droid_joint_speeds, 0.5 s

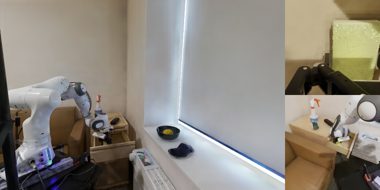R joints 26 76 -15 -85 41 160 -17, 633 101 -168, 8 0 -100, 1 100 0, 79. Camera -382 -806 542, 89 44 -14, 45 -89 2

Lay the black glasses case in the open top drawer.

[0.05, -0.64, -0.02, -0.61, 0.01, 0.12, -0.23, 0.12]
